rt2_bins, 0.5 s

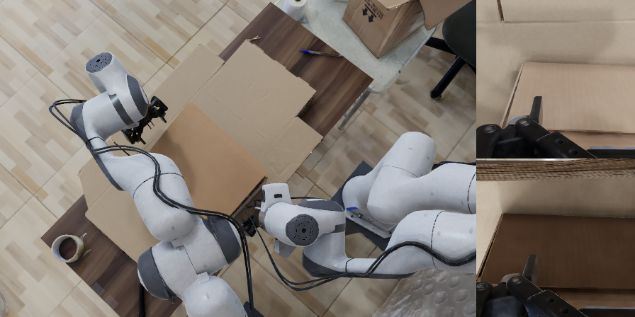R 241 -9 176, 36 0 -93, 1 100 0, 88. L 628 11 177, -27 1 -96, 0 -100 -1, 88. Camera 180 131 1375, 16 -18 -97, -75 -66 0

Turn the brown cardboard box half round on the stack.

0 149 128 117 127 128 127 0 108 128 116 128 136 127 0
